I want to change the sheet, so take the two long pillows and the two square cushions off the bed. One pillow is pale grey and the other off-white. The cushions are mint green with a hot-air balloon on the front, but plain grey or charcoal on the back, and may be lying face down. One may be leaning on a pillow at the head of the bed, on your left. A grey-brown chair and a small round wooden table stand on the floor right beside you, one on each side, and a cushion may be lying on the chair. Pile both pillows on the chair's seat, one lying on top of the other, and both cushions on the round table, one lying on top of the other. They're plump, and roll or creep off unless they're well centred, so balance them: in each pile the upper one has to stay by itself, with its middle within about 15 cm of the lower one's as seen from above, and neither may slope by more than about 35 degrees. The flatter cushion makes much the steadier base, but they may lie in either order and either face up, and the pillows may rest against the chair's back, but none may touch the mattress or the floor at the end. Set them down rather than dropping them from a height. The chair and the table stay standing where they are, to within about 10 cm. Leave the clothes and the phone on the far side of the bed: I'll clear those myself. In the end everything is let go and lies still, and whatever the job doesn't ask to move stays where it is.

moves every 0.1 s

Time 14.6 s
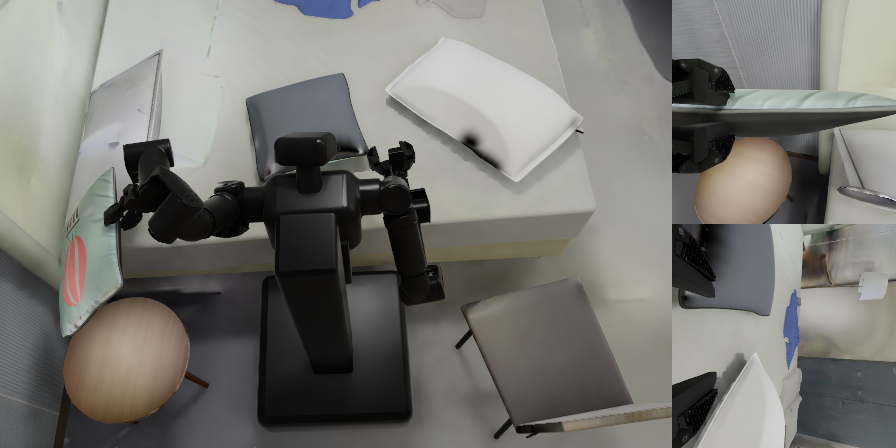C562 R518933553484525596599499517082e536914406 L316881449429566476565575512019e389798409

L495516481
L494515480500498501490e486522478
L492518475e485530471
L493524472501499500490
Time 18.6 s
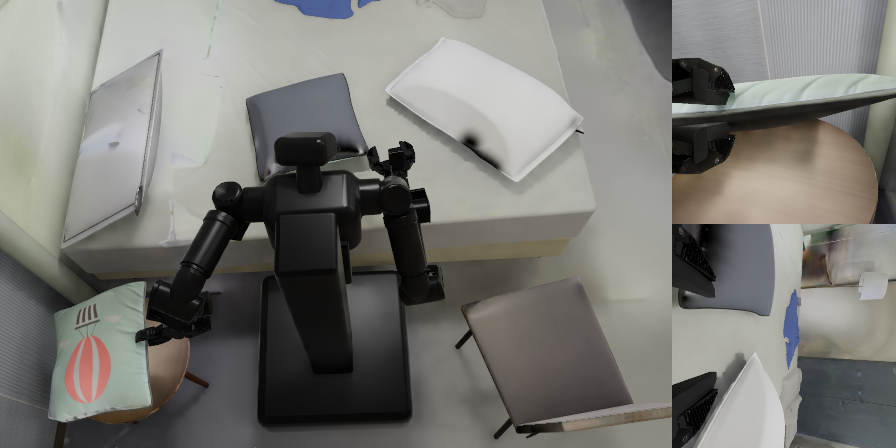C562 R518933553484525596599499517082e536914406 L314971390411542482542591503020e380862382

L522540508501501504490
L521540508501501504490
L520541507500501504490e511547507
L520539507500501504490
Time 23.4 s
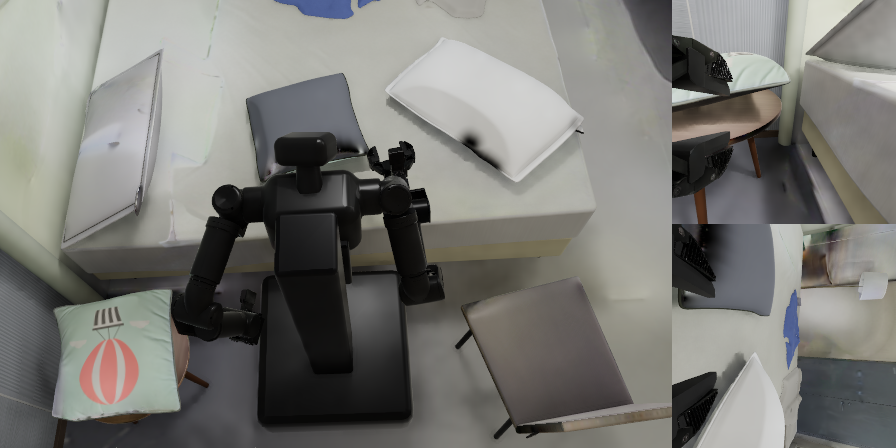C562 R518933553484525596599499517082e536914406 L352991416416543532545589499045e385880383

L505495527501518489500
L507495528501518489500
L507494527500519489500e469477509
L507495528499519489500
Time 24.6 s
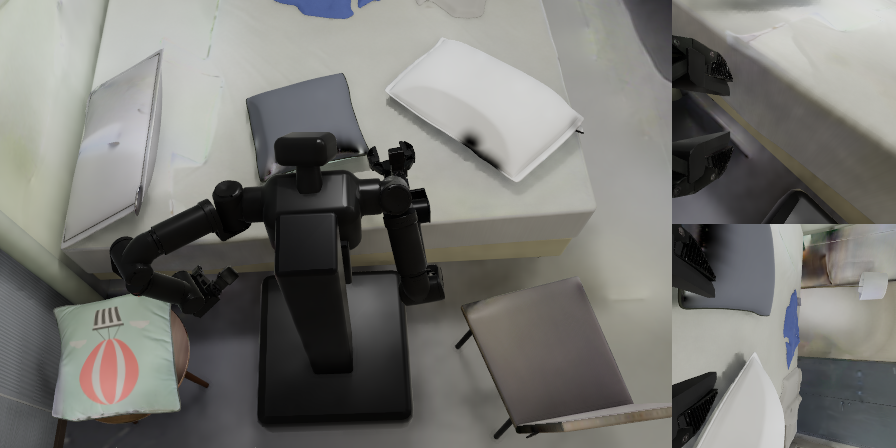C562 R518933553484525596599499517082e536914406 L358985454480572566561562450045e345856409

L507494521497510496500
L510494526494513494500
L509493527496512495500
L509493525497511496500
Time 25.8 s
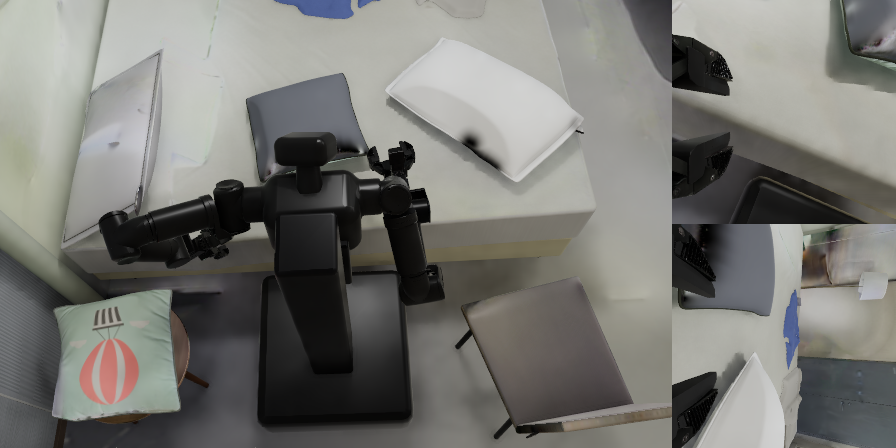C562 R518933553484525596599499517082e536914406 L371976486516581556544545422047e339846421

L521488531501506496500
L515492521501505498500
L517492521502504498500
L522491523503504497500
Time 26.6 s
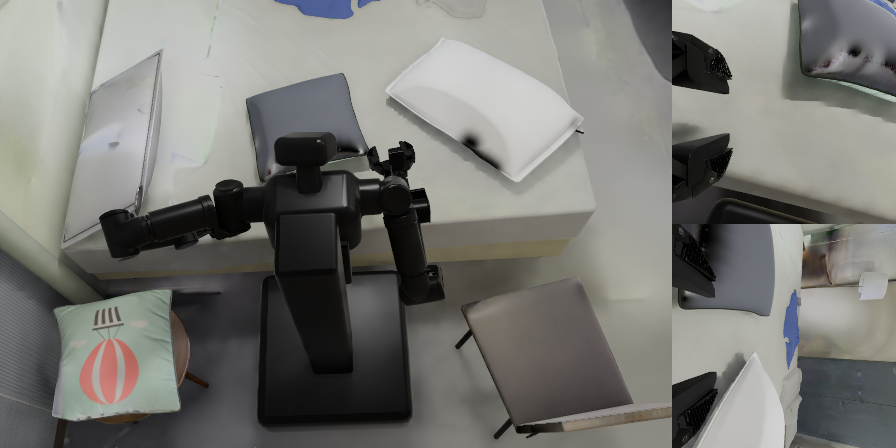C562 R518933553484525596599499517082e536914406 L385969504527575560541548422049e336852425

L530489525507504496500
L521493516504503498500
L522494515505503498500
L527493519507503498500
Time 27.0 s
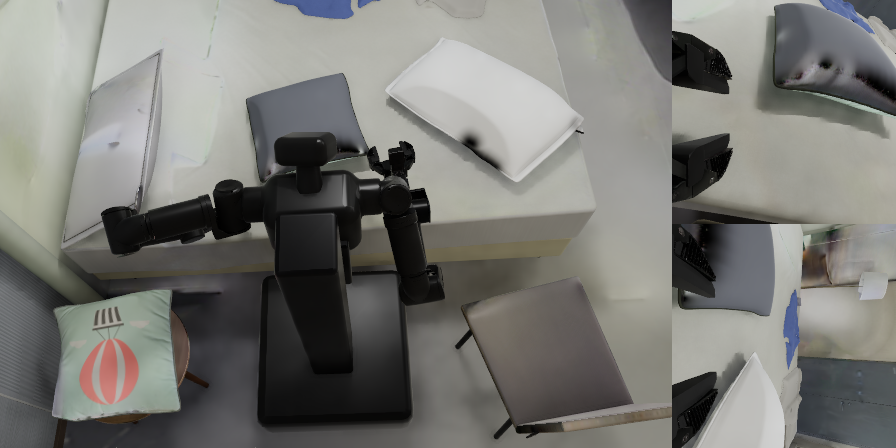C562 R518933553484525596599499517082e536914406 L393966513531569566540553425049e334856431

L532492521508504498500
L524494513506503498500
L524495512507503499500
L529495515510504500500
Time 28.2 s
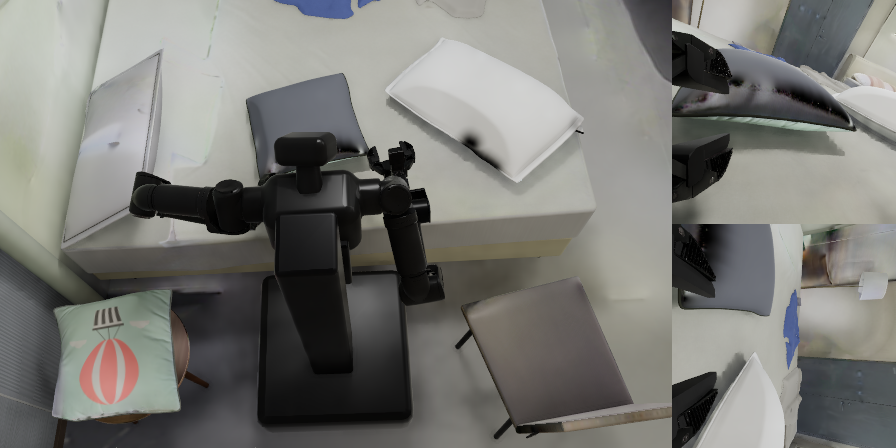C562 R518933553484525596599499517082e536914406 L424960532539537584526583452049e337879472

L526503504510505504500e519522535
L527503507514505507500
L524503503509504504500
L520504501507503504500
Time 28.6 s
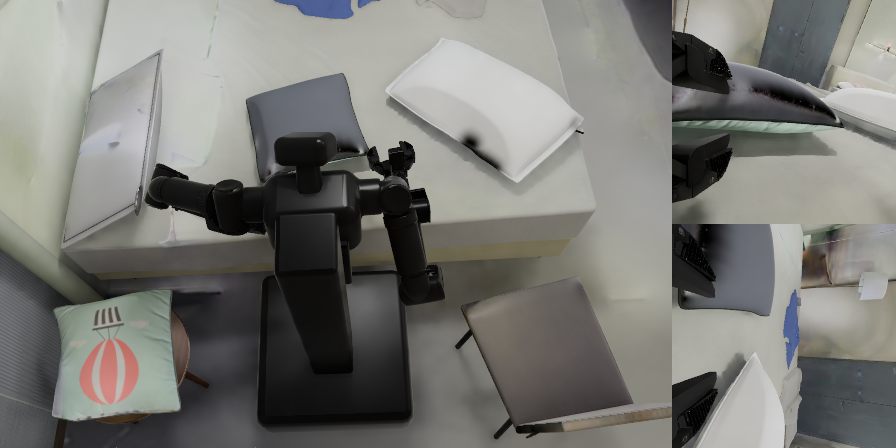C562 R518933553484525596599499517082e536914406 L432961534541526587518592464049e345888483

L518504503509503506500
L521503502509504505500
L514502501506503503500
L512502500505502503500
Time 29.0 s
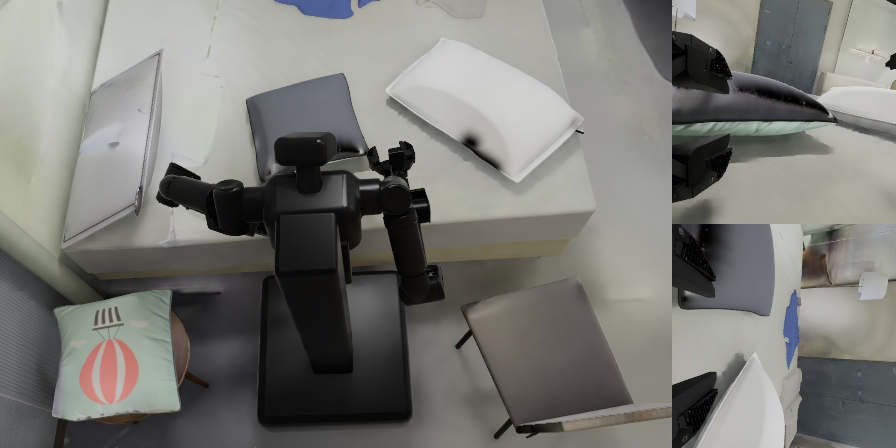C562 R518933553484525596599499517082e536914406 L438962536542519588510596474049e351894488

L511502500505502503500
L511502500504502503500
L509502500504502503500
L509501500504502502500
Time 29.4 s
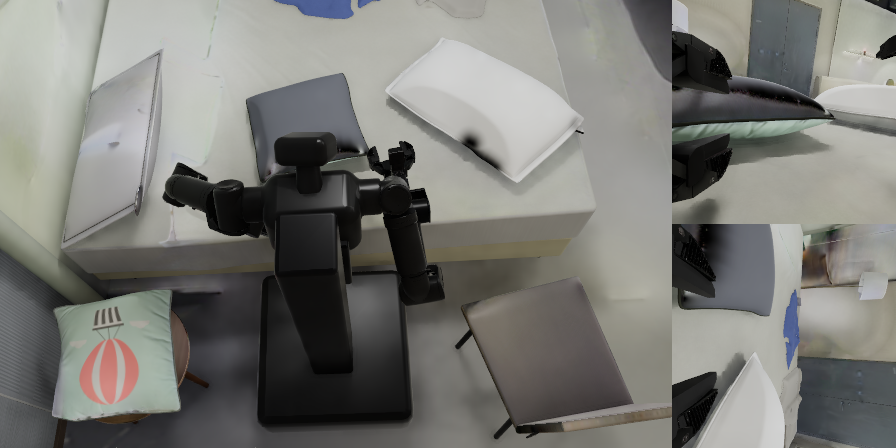C562 R518933553484525596599499517082e536914406 L441962537543515589505598480049e355898490

L509501500504501502500
L509501500504501502500
L508501499502501501500
L504501498
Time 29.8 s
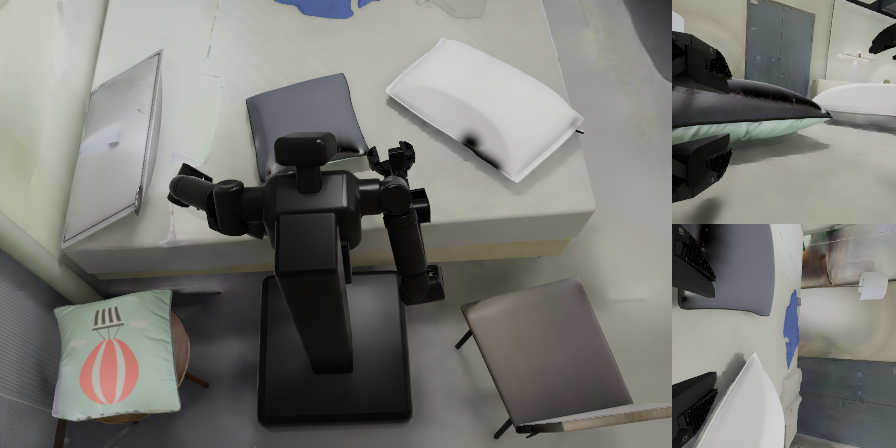C562 R518933553484525596599499517082e536914406 L443963537544513589503599485049e358900491

L502500498
L502500498
L502500498
L502500498
L502500499
hold
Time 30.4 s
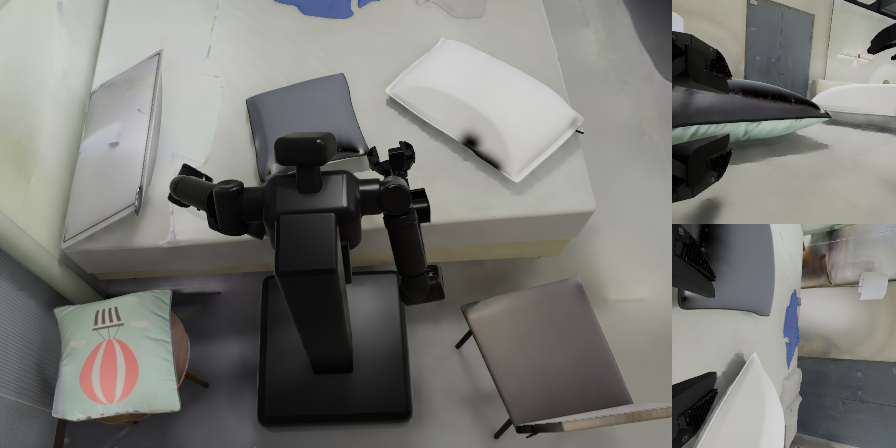C562 R518933553484525596599499517082e536914406 L444963537544513589503599485049e358900491

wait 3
L504505513
L507510527
L505507526
L506506526
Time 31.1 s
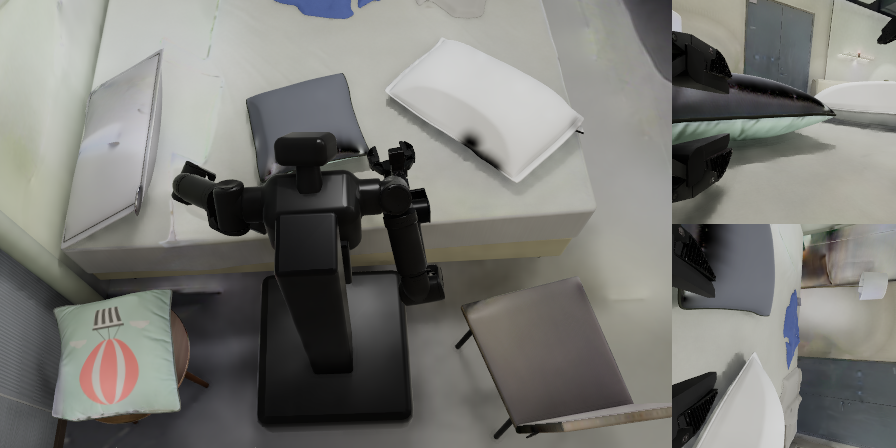C562 R518933553484525596599499517082e536914406 L446966545544513589503599484049e361901494

L510509530
L507505524
L507503521
L508505522
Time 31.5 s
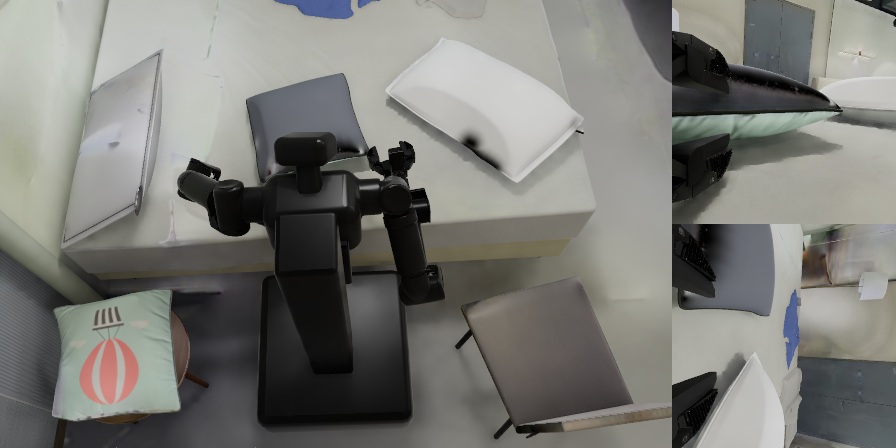C562 R518933553484525596599499517082e536914406 L450969554544513589503599484049e365901497

L509502524
L508501520
L503501513501500501489
L499500507501500500489
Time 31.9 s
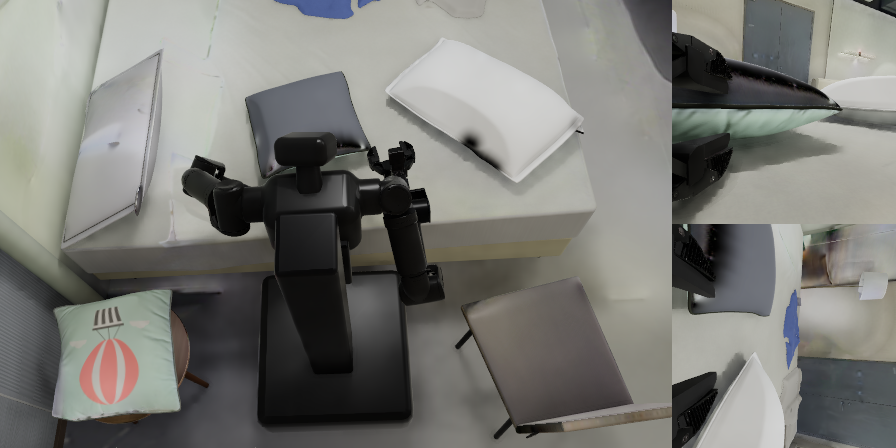C562 R518933553484525596599499517082e536914406 L453969560545512589503599485045e368902500

L498501503500500500460
L498501502500500500460
L498500502500500501467
L497502501499500501483
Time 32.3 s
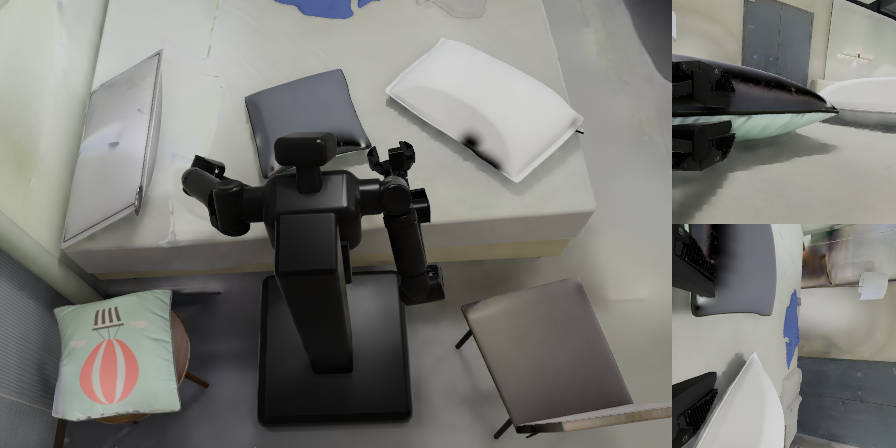C562 R518933553484525596599499517082e536914406 L453969560545512589503599485016e368902500

L498502500499500501485
L498502500500499501485
L498502500500499500486
L499502500
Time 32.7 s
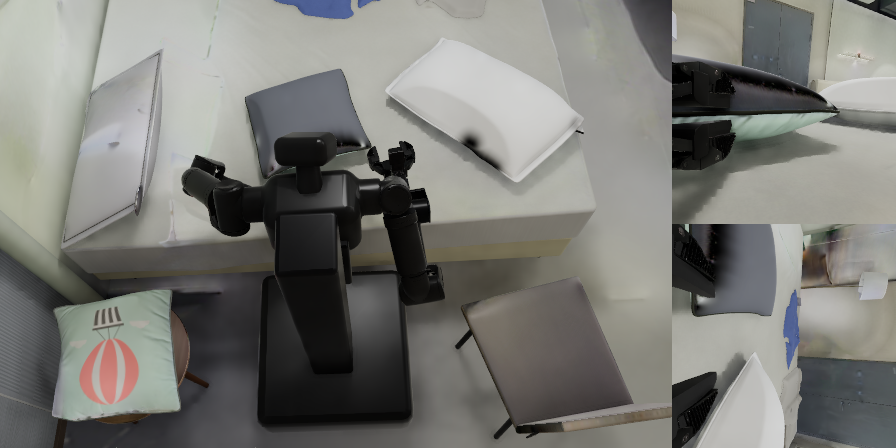C562 R518933553484525596599499517082e536914406 L453969561545512589503599486015e367901500

L498490500495500499490
L498477501491500499490
L498463502488501497490
L499453503487501496490
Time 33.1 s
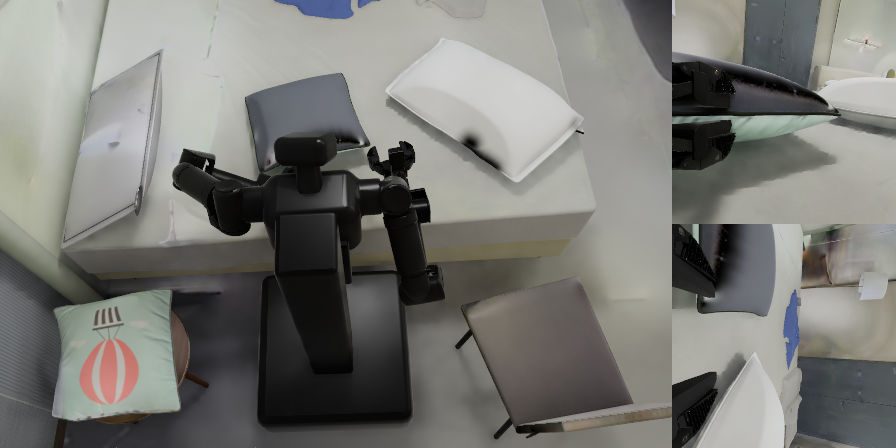C562 R518933553484525596599499517082e536914406 L451960561545524586504596471015e360891501

L499446504485501495490
L500442505485500495490
L500440507485500494490
L500440507486501494490
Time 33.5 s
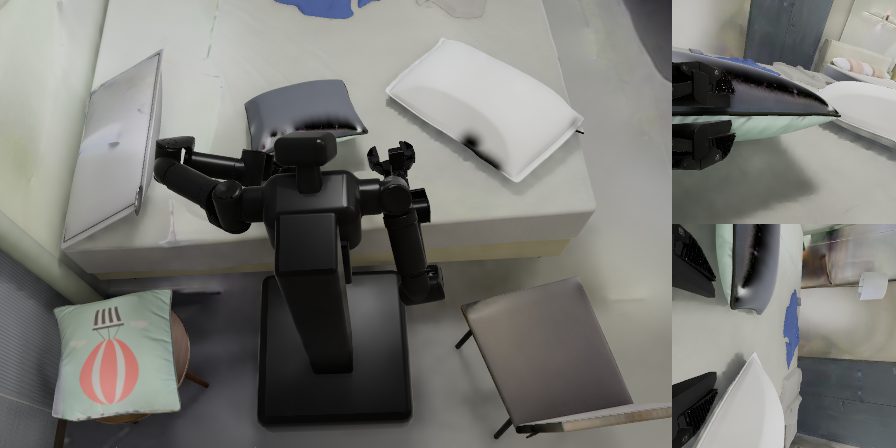C562 R518933553484525596599499517082e536914406 L449941562547543577509585448015e350874498

L498439508486501495490
L498439509486500495490
L498438511487500495490
L497437512488500496490e494462492
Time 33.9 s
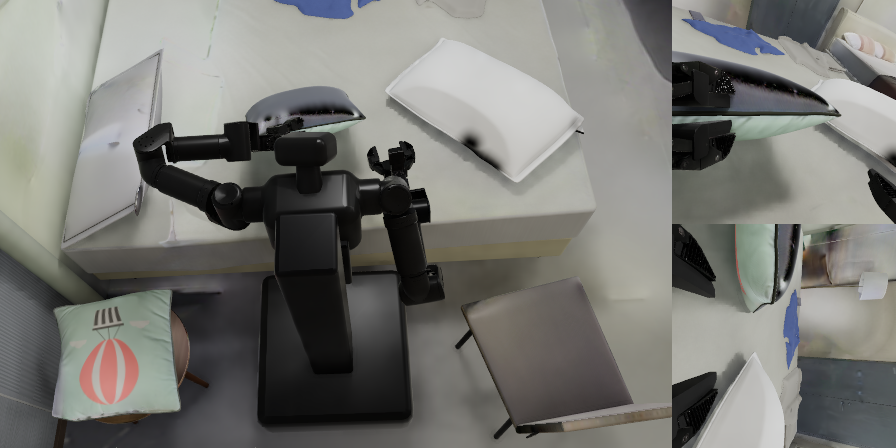C562 R518933553484525596599499517082e536914406 L447921563549559564513568428015e344860493

L497436513491499497490e497464494
L496435514494499497490
L497436514498500498490
L496436514501499499490
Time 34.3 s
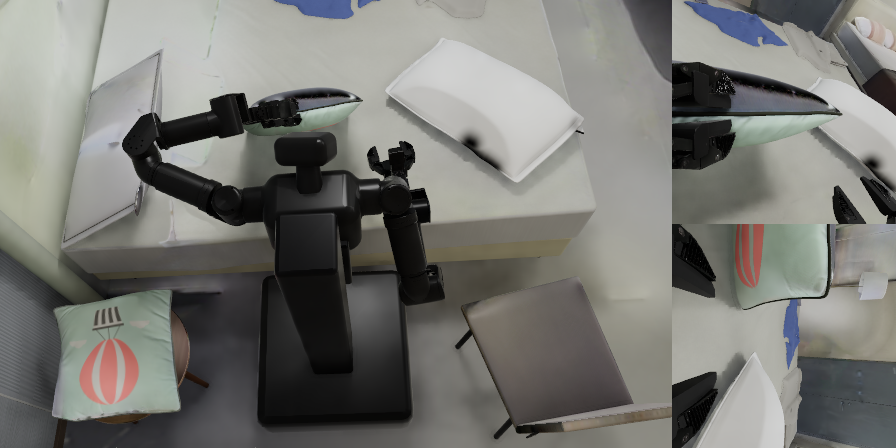C562 R518933553484525596599499517082e536914406 L445901566550566555515557419014e343849491

L498457511
L501476509504500499490
L502491505
L502492505503500499490
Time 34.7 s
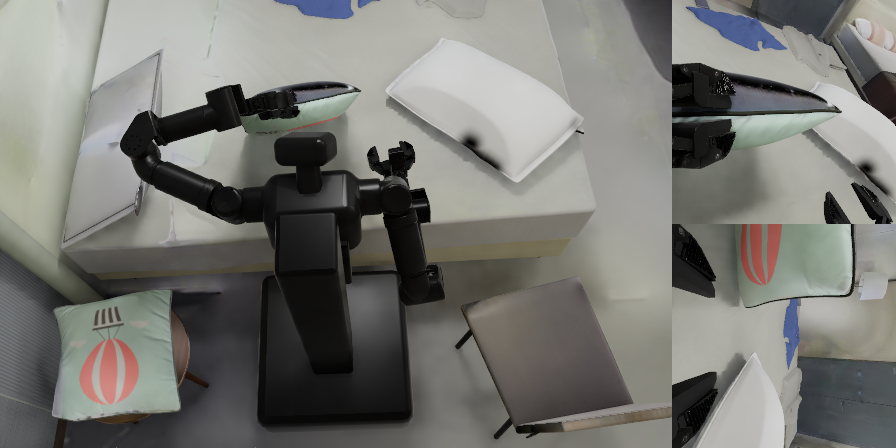C562 R518933553484525596599499517082e536914406 L445894567550566556515556419013e343846491

L502491506504500499490
L502492505504500499490
L501494504
L501496502
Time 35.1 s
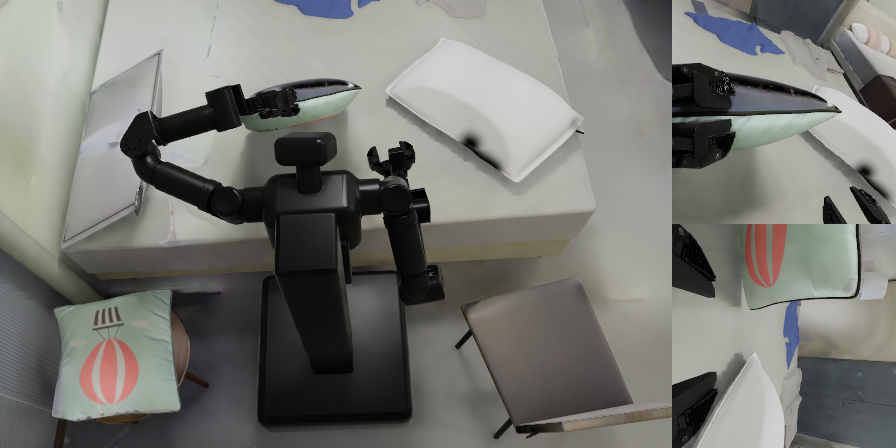C562 R518933553484525596599499517082e536914406 L445893568551564557516558420013e343846491

L500498501
L500499501
hold
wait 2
L494492493
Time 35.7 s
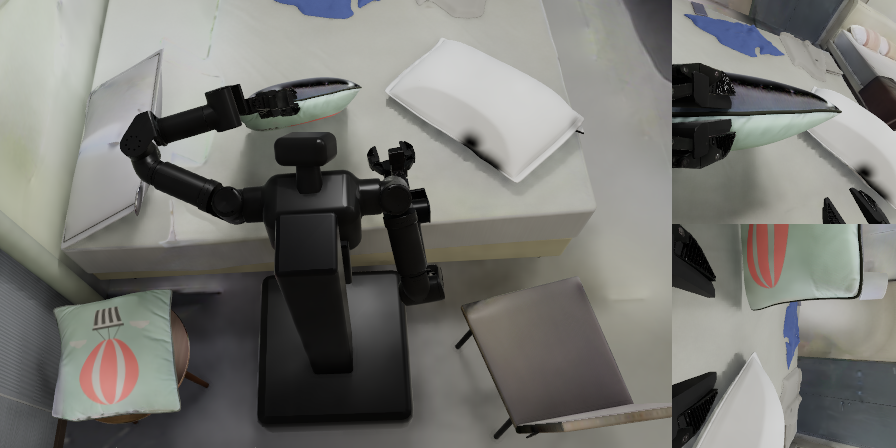C562 R518933553484525596599499517082e536914406 L445892568551564558516559421013e343846490

L488484485500501501490
L481474477500502501490
L477468473501503500490
L472464470
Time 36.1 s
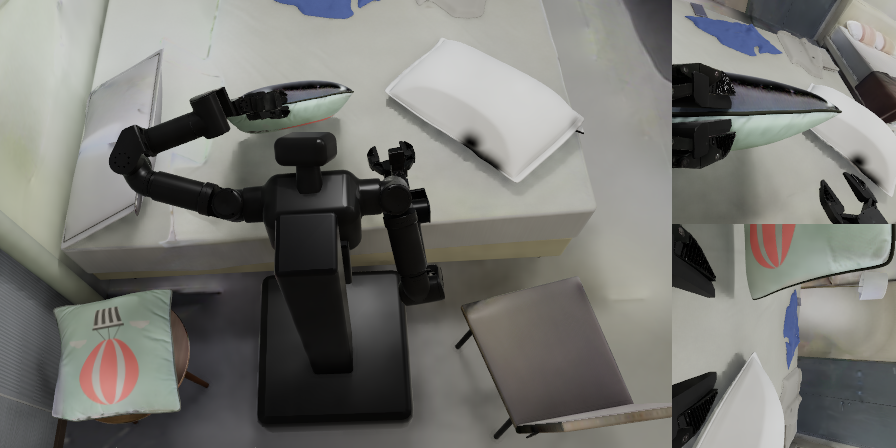C562 R518933553484525596599499517082e536914406 L437882558553565555513558420013e337846478

L470462468502502500490
L468461466
L468461467502501500490
L466462468
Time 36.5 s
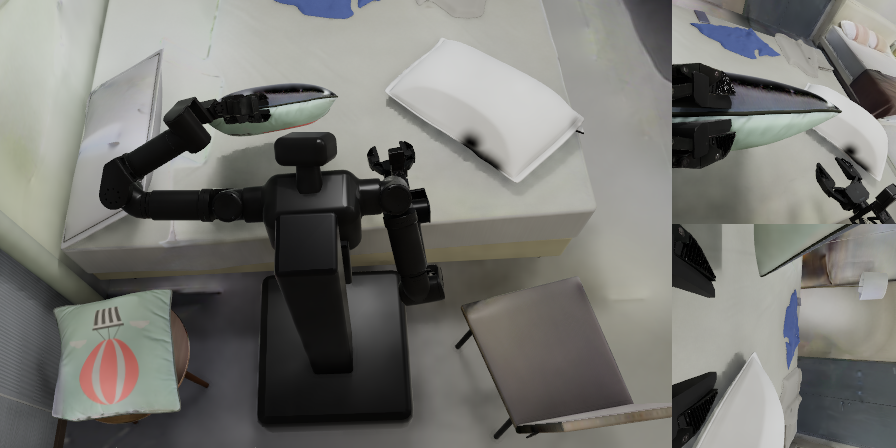C562 R518933553484525596599499517082e536914406 L424868543554565554510559420013e332851459

L466464468503500499490
L465464468
L464465467
L469470473
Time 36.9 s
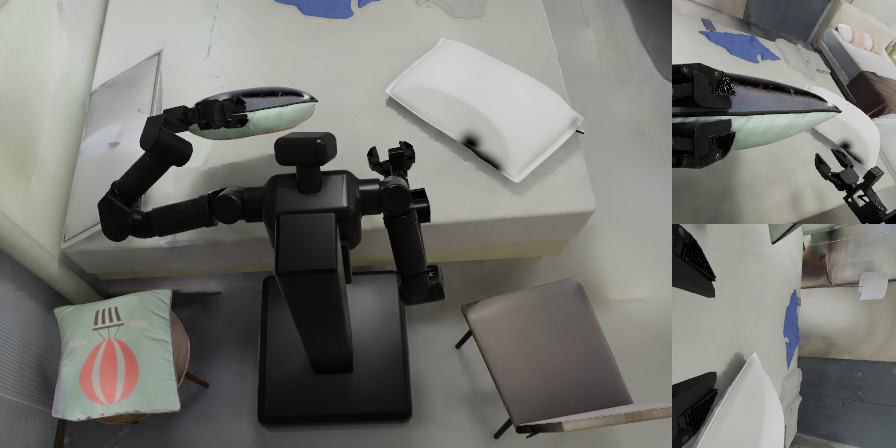C562 R518933553484525596599499517082e536914406 L410855530554564555510560421013e332859445

L474476478
L476480479
L484486486
L483486487501499500490
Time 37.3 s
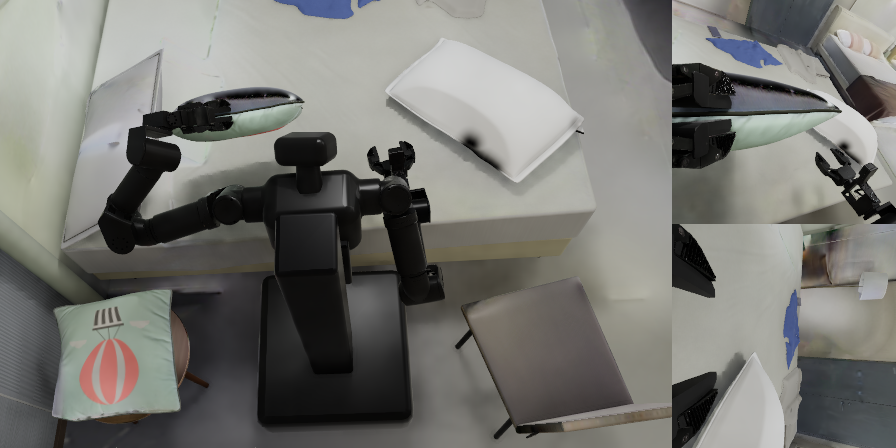C562 R518933553484525596599499517082e536914406 L402848523554563556510561421013e333864439

L479485481
L475481479501498499490
L484487486
L483488486e501506499
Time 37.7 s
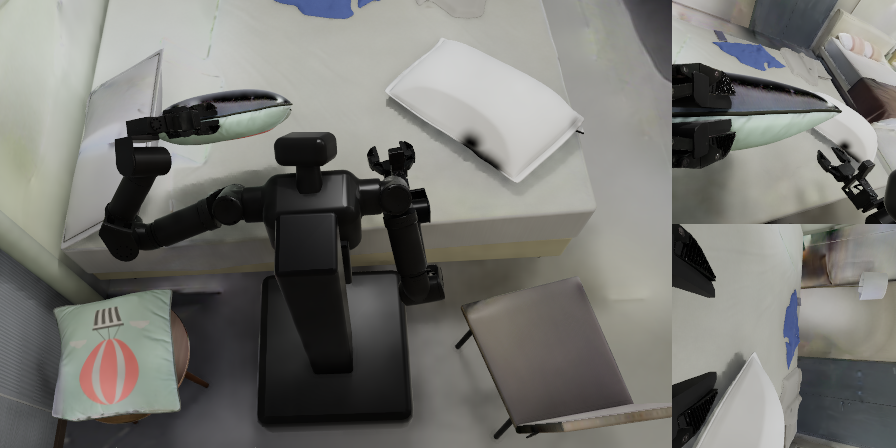C562 R518933553484525596599499517082e536914406 L394843516553563557512561422013e333867436

L478487481500499500490e501506498
L475483479501497499490
L484488485
L483489486
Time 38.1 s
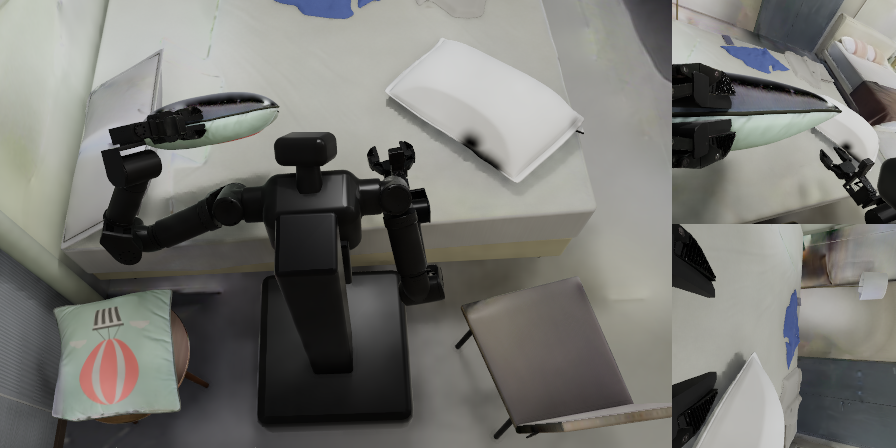C562 R518933553484525596599499517082e536914406 L386838509552563559513562422013e334869435

L478488481499498500490
L473485479500497499490e503498486
L483490486e504497485
L482492485499498499490
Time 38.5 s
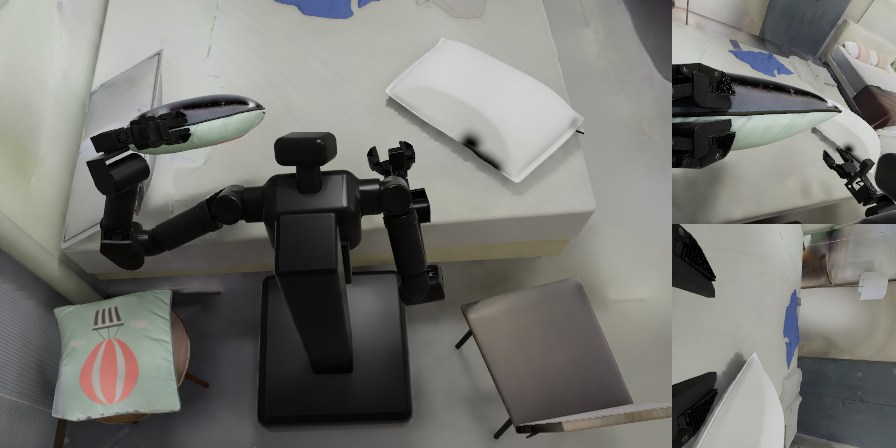C562 R518933553484525596599499517082e536914406 L377833502550562560516562423013e335868430

L478492480498498500490
L472488479500496499490
L482493485
L482494485498498499490e515487468
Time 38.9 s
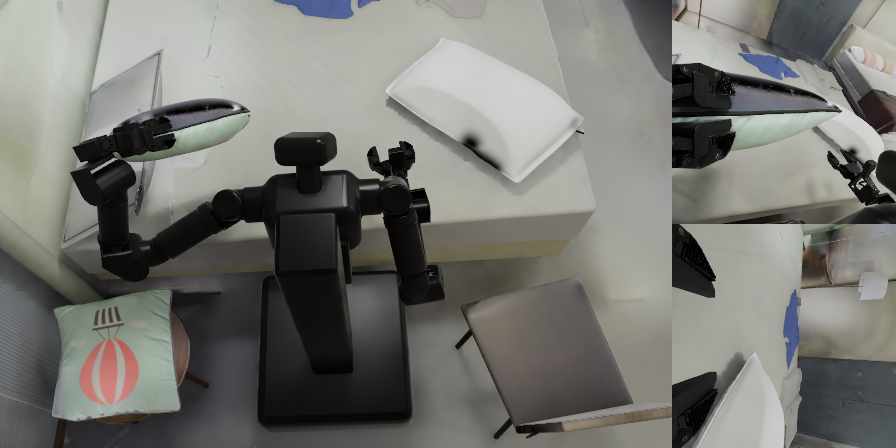C562 R518933553484525596599499517082e536914406 L368829495548562562519562424013e339865419

L478493481498498500490e520483461
L471490479499495499490
L482494486499497499490
L482495485499497499490e519484474
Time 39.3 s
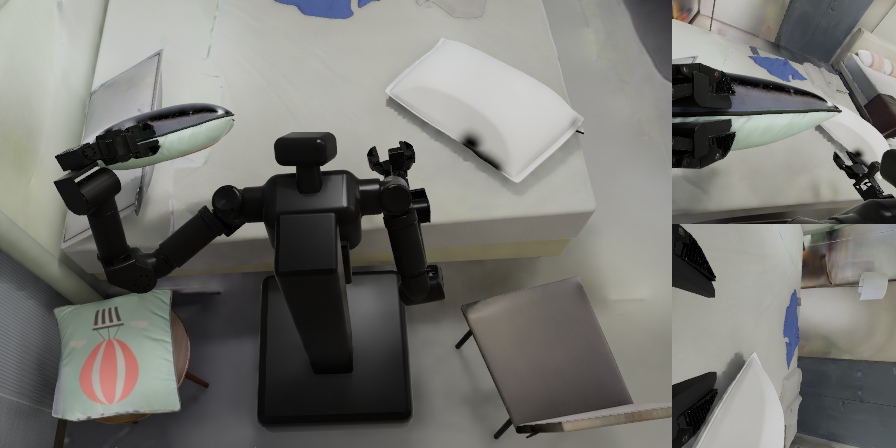C562 R518933553484525596599499517082e536914406 L359826488544562564522562425013e347859407

L477495481499496499490e526478469
L470493478499494498490
L481496486499496498490
L482497485499496498490e521479483
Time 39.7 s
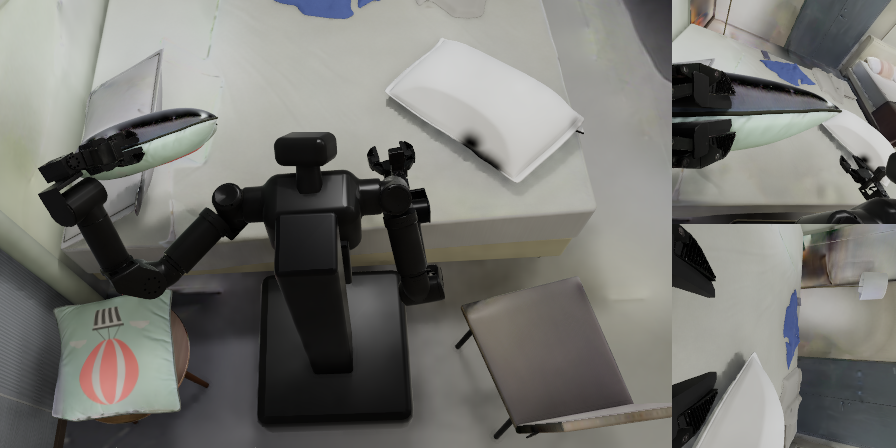C562 R518933553484525596599499517082e536914406 L349824481540562567526562426013e355852397

L477497481499496499490e528471480
L470496478499493499490
L481498486498495498490
L481499485499495498490e520476493
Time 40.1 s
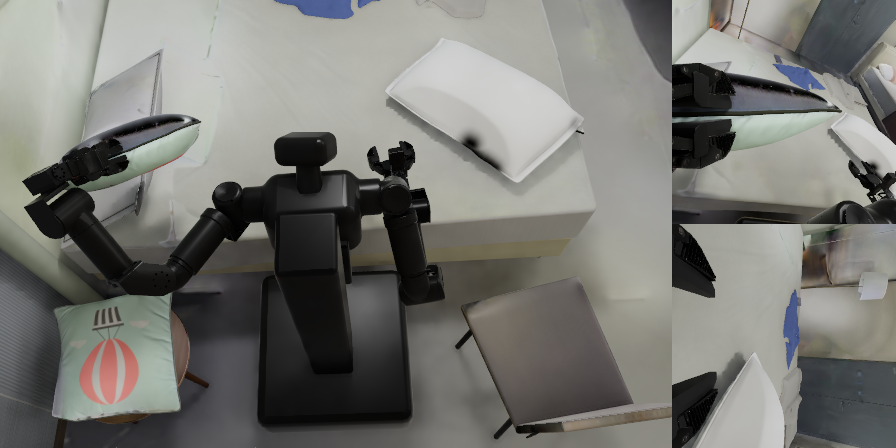C562 R518933553484525596599499517082e536914406 L340822474535563569531562428013e364842391

L476499481499495498490
L470499477499492498490
L481500485499494498490
L481501484499494498490
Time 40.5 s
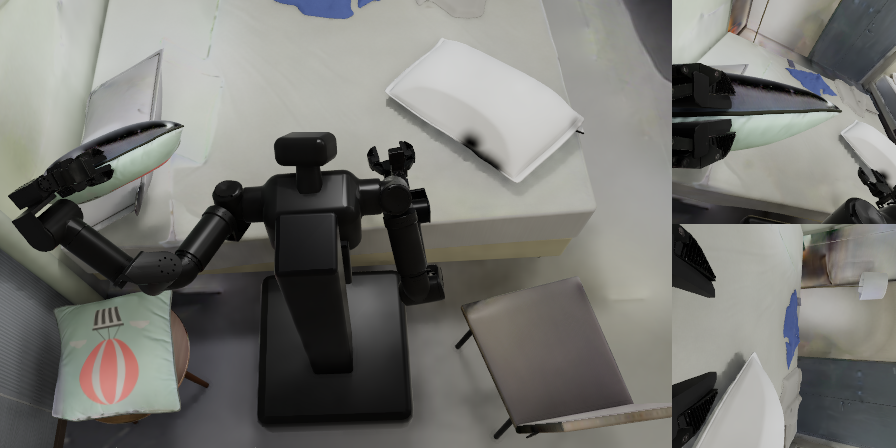C562 R518933553484525596599499517082e536914406 L331822467529563572537562431013e372831390

L476501480500493498490
L470503475499489498490e515470508
L480504484499493498490e508481507
L481504484500493498490
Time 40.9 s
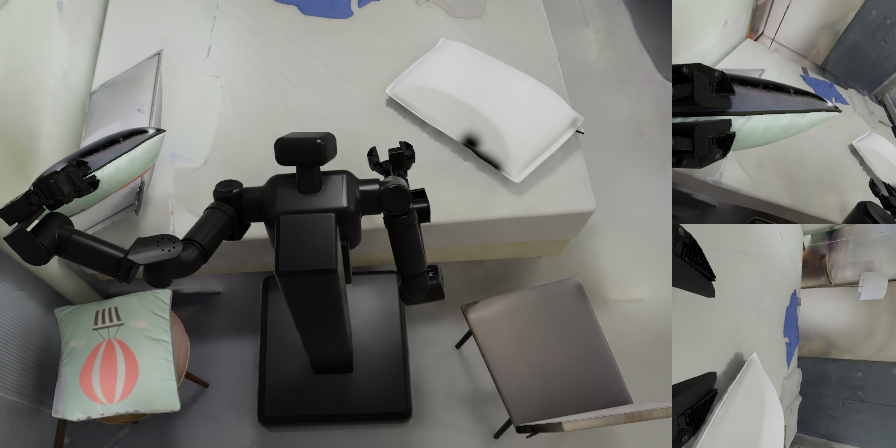C562 R518933553484525596599499517082e536914406 L321823459522563574545561435013e377822392

L477505480500491498490
L473505474500489499490
L482504482500492499490
L483506482500492499490
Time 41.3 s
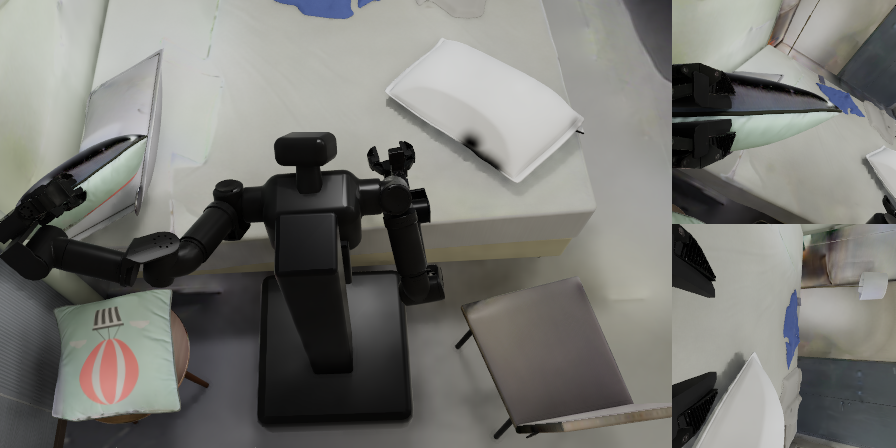C562 R518933553484525596599499517082e536914406 L312825451513564576553561441013e377822393

L479509479500489499490
L475510474501487499490
L484506483501491499490
L485508483501491499490
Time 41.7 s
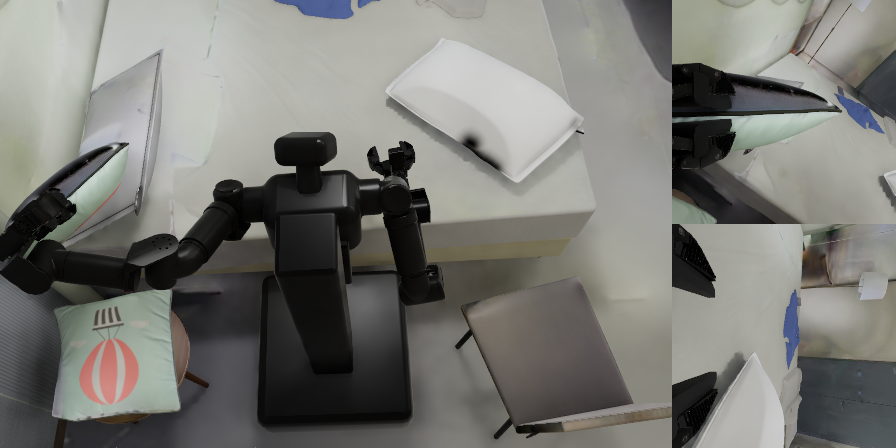C562 R518933553484525596599499517082e536914406 L304829443502564577561560449013e378823392

L482512479501488499490
L481515474501486499490
L483516474501486499490
L483519474501485499490
